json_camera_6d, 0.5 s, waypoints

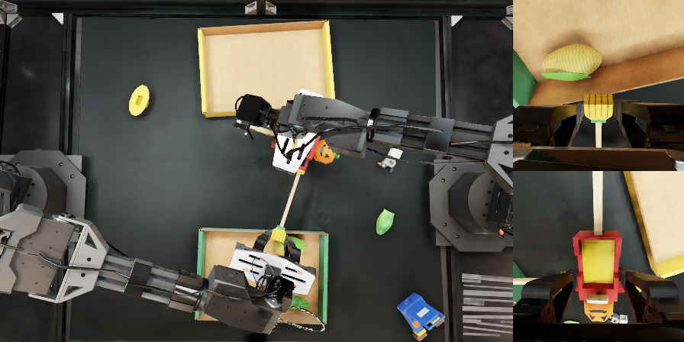R 88 -57 766, 8 12 99, 35 -93 8, 51. L 43 134 755, 12 -29 95, -95 -32 2, 28. Camera 847, 0 -7 -100
{"right": {"position": [0.088, -0.057, 0.766], "rotation": [-0.932, -0.343, 0.114, 0.354, -0.932, 0.085], "gripper": 0.051}, "left": {"position": [0.043, 0.134, 0.755], "rotation": [-0.300, 0.900, 0.317, -0.947, -0.322, 0.019], "gripper": 0.028}}

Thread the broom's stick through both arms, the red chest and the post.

{"right": {"position": [0.084, -0.047, 0.765], "rotation": [-0.933, -0.341, 0.114, 0.351, -0.933, 0.084], "gripper": 0.038}, "left": {"position": [0.048, 0.118, 0.756], "rotation": [-0.291, 0.905, 0.310, -0.949, -0.314, 0.024], "gripper": 0.017}}
